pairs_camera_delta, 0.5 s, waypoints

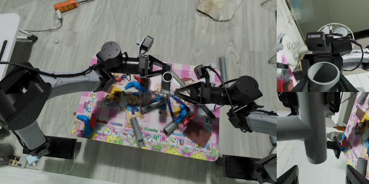R 136 2 575, -99 -8 12, 11 11 99, 57. L 91 -79 577, 99 9 -7, -7 -6 -100, 30. Camera 726, -5 -29 -96

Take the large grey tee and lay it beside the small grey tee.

R: position x=-44 y=-7 z=-2 rotation rx=+2.5 ry=-1.5 rz=+0.4 grip=+1 | L: position x=+0 y=+0 z=+0 rotation rx=-0.1 ry=-0.3 rz=-0.3 grip=-29
